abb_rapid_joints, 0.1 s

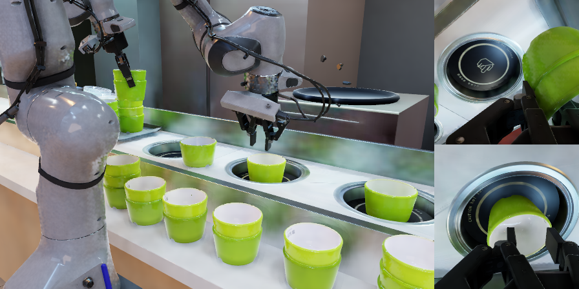R joints -8 -12 -7 -147 28 148 -44, 485 -442 95, 31 20 -93, -13 98 17, 40. L joints -12 -14 -21 -130 4 135 2, 472 58 224, 34 -6 -94, 59 79 16, 17. Camera -308 -920 345, 76 60 -27, 62 -79 0
T_ROB_R: MoveAbsJ [-8.5,-11.6,-6.6,-147.0,28.2,147.6,-44.4], vmax, fine, tool0;
T_ROB_R: g_MoveTo 39.9;
T_ROB_L: MoveAbsJ [-12.0,-14.5,-21.2,-130.3,3.8,135.4,1.7], vmax, fine, tool0;
T_ROB_L: g_MoveTo 16.9;

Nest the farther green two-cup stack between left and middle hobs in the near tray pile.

T_ROB_R: MoveAbsJ [-7.0,-14.2,-3.1,-149.6,27.0,149.4,-38.9], vmax, fine, tool0;
T_ROB_L: MoveAbsJ [-12.3,-21.7,-16.5,-136.7,0.9,137.2,9.4], vmax, fine, tool0;
T_ROB_L: g_MoveTo 0.0;
